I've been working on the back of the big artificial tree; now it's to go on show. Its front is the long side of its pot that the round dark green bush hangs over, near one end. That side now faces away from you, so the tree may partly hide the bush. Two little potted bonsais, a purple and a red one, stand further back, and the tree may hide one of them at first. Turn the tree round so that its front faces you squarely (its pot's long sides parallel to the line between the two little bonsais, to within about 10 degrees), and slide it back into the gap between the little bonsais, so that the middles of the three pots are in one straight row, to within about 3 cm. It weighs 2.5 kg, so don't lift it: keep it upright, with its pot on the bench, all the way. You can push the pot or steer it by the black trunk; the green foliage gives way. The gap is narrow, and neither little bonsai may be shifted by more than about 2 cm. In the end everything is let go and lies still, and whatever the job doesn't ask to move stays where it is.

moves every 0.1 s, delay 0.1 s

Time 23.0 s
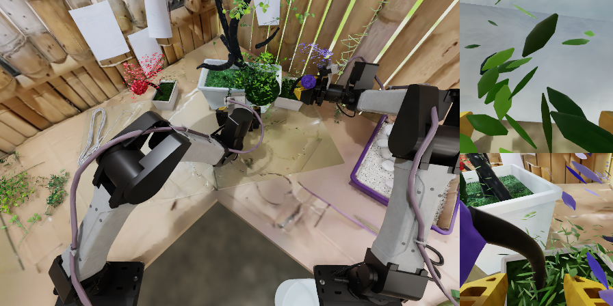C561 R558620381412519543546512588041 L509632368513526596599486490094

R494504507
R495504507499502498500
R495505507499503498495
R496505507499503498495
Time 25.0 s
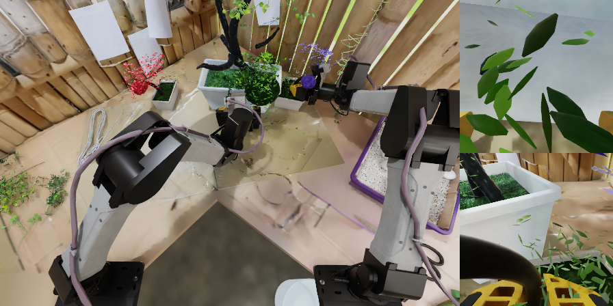C561 R555621384413520545548511587006 L509632368513526596599486490094

R500501499499500500495
hold
hold
hold
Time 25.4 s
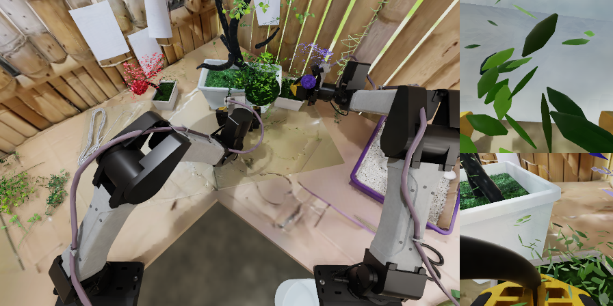C561 R555621384413520545548511587000 L509632368513526596599486490094

hold
hold
hold
hold
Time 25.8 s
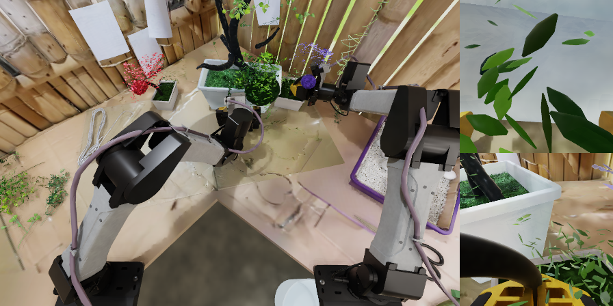C561 R555622384413521545548512587000 L509632368513526596599486490094

hold
R501500499501500500524
R502500498501500500524
R508499498499502500514
R513496498498504499500
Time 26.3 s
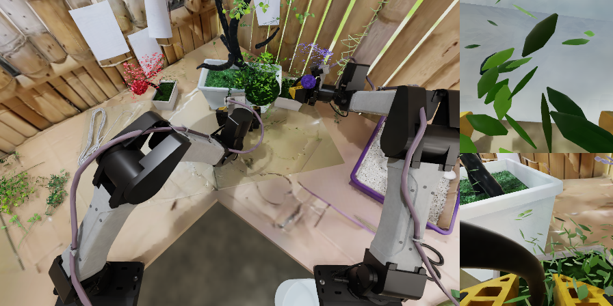C561 R555623383413521545548513587024 L509632368513526596599486490094

R520494498494508498500
R527493498490513497500
R534493508487518496512
R537493518486520496512
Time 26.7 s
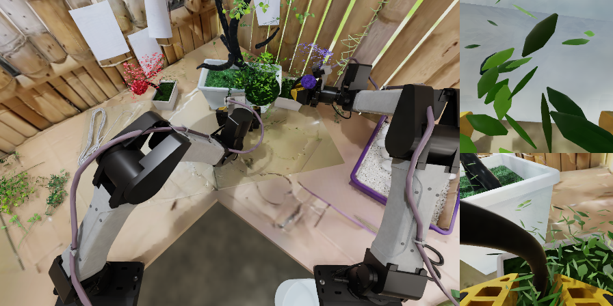C561 R559623381416527548553520582030 L509632368513526596599486490094

R530491518490517497506
R528493524490518496520
R523494525490518496519
R521494526491518496509
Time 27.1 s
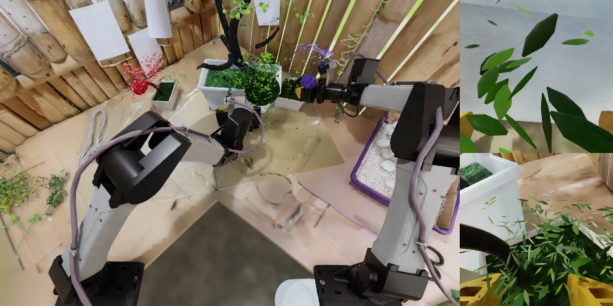C561 R564624386425537555565528570054 L509632368513526596599486490094

R516496524492515497515
R512497522493513498514
R509498520495511498506
R506499518495509499500
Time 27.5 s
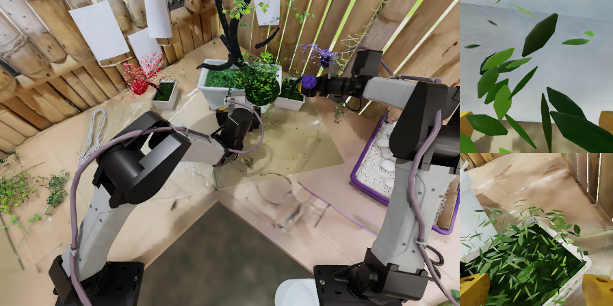C561 R569624391434545560575531558068 L509632368513526596599486490094

R503498514497506500500
R501496514498506500500
R500496514498506500500
R499495514498505500500
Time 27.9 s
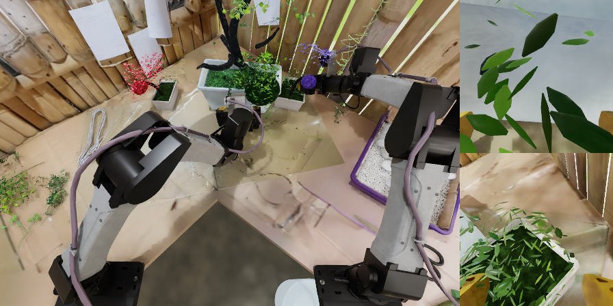C561 R569625393438548561578533553068 L509632368513526596599486490094

R500495512500504500500
R501495509501503500500
R502494508
R502494507
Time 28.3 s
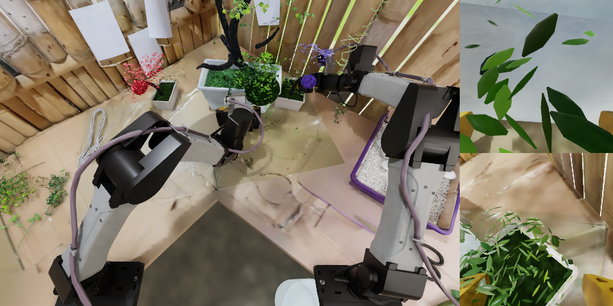C561 R568625394440550562580533550068 L509632368513526596599486490094

R501494507
R501494507
R501494506
R500495504
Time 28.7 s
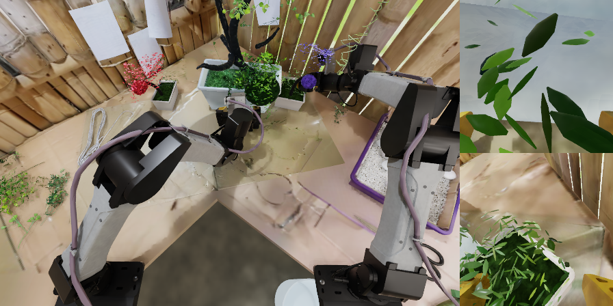C561 R569625395440550563580533550068 L509632368513526596599486490094

R500497503
hold
hold
hold
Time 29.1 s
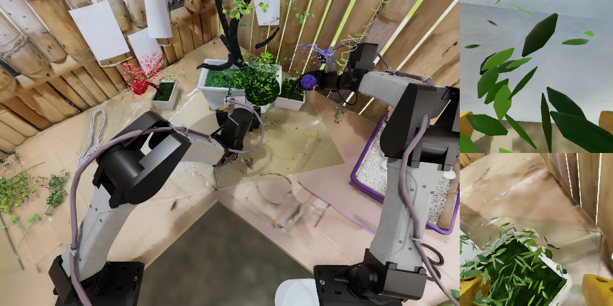C561 R569624396440549563580533550068 L509632368513526596599486490094

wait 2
R496504504
R492508508
R490511509
R490512507
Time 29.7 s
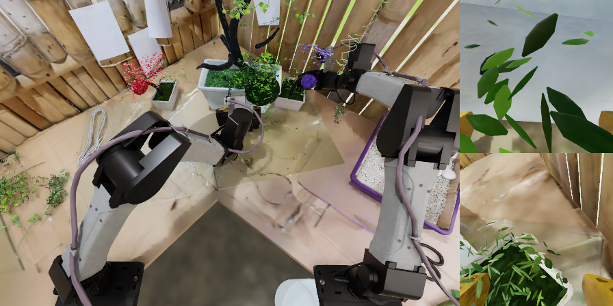C561 R567626398440549563580533550068 L509632368513526596599486490094

R493507503
R496502499
R497499495
R497500491
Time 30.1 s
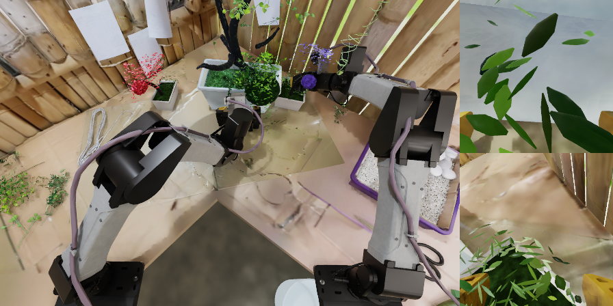C561 R564627400440548564580532551068 L509632368513526596599486490094

R497501488
R496495488
R495487489
R495484490
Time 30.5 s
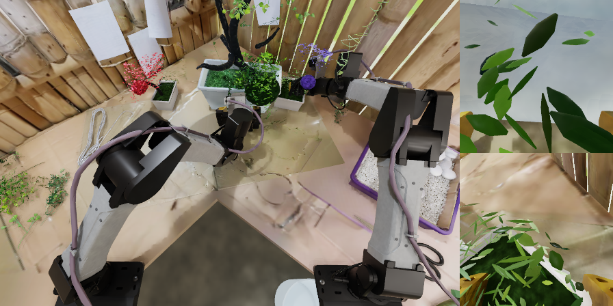C561 R564632397440549563580533549068 L509632368513526596599486490094

R495484490
R496484490
R497484491
R497484493
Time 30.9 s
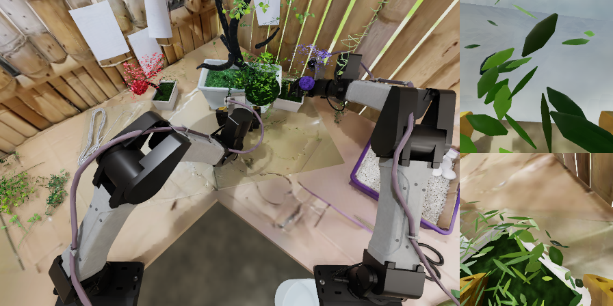C561 R563632396440550563580534549068 L509632368513526596599486490094

R497484494
R497483494
R498484494
R498484494
R498484496
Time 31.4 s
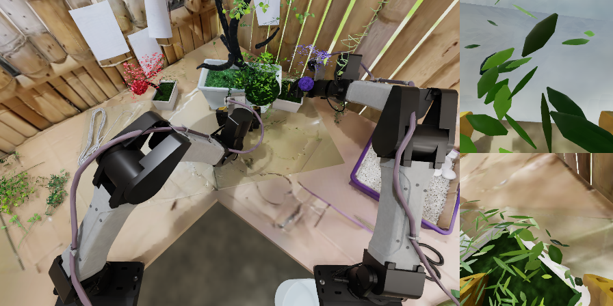C561 R563632395441550563580534549068 L509632368513526596599486490094

R499485499
R500489500
R500496499
hold
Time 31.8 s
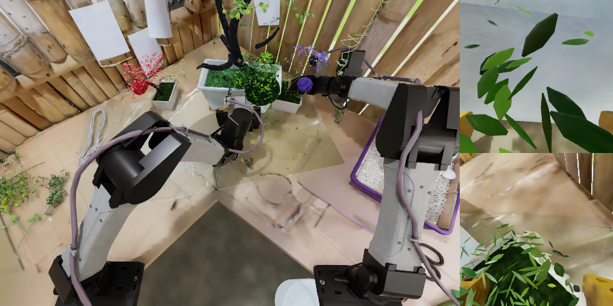C561 R562627395441549564580532550068 L509632368513526596599486490094

R500502499
R500502499
R500502499
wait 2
R504500500 L501500501
R508499501500500499500 L501500502
R516494498502500498500 L502501505
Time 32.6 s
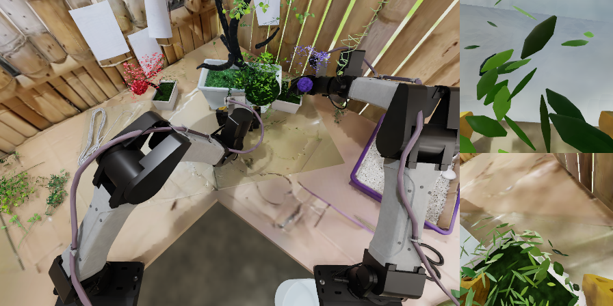C561 R562628394441550563580534549068 L510631368513525596599486490094

R522487496504500496500 L502502506
R529480486505501495500 L502503507
R535474479507502494500 L502503507
R529476483507501494500 L501503506
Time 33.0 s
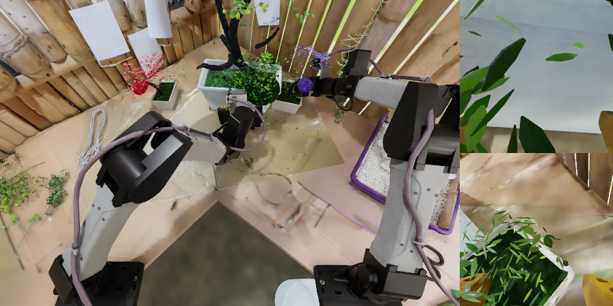C561 R568625389443552563582531548068 L511632369513525596599486490094

R526476482507501494500 L501500508
R524479477507501493500 L501498510
R521484479506501494500 L500497511
R523482481506501494500 L499495511
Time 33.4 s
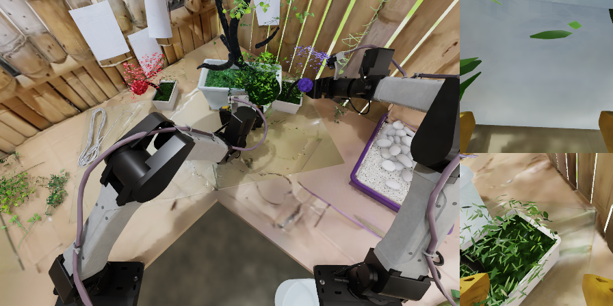C561 R574618381446552566584525549068 L512633370514527595599487489094

R522484482506501494500 L498494511
R521486482505501494500 L497494511
R518488487505501495500 L497493511
R516490490504501495500 L496492509
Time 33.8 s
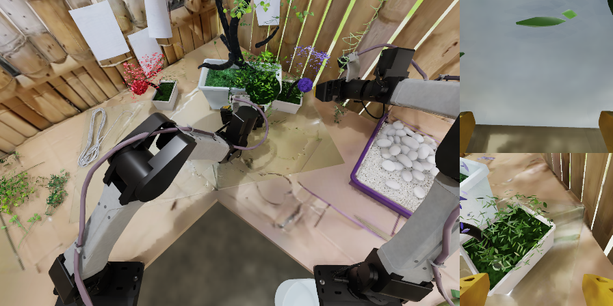C561 R578613375449552568585520549068 L513634371513527595599488490094

R514493491503501496500 L496492507
R514495492503501496500 L496492506
R514496493502501497500 L495492506
R513497494502501497500 L495492505
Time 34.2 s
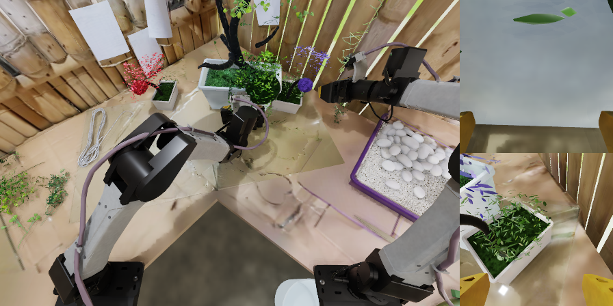C561 R580611372450552570585517549068 L513634371513527595599488490094

R512497494502501497500 L495492504
R512497493502501497500 L495492503
R512497494502501498500 L495492503
R511498497 L495492503
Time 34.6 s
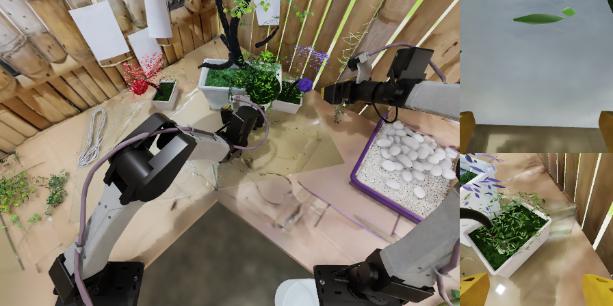C561 R582610369451552570586515549068 L513634371513527595599488490094

R509499499 L495492503
R507501500 L495492503
R507501500 L495493503
R507501500 L496493502
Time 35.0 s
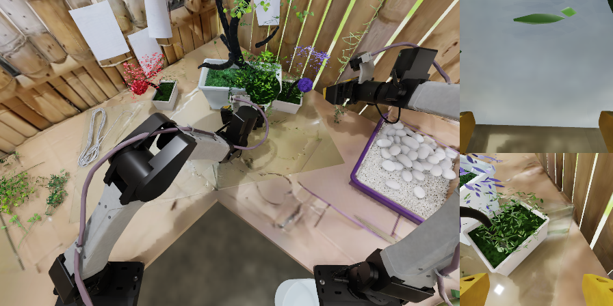C561 R582609369451552571586514549068 L513634371513527595599487490094

R507501500 L496493502
R505501500 L496494502
R503501500 L496494502
L497494502
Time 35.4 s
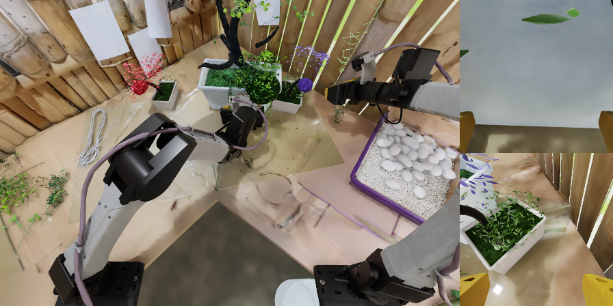C561 R584610369452552571586514549068 L512634371514527595599487490094

L498493502
L499493501
L499493501
L500494501
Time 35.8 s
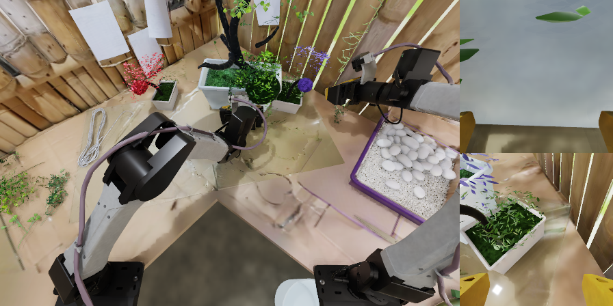C561 R584609369452551571586513549068 L512634371514527595599487489094

L500494501
L500494501
L500494501
L500494501
L500495501
L501495501
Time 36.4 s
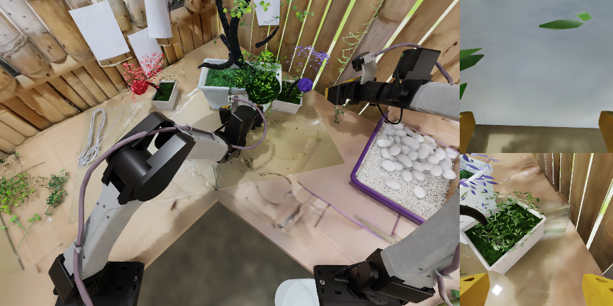C561 R584609369452551571586513549068 L512634371514527595599487490094

L500495501
L500496501
L500496501
L500496501
L501497501
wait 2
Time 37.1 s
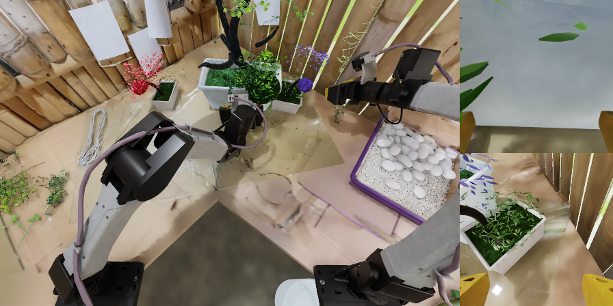C561 R584609369452551571586513549068 L512633371514527595599487490094

hold
R501498494500501499500 L499499487499501501500
R503496487500503498500 L497498474497502503500
R504491482501504497509 L494499461495504504500
R505482482503505496509 L496513451492506507500
R506479482504506495505 L498528444489508510500
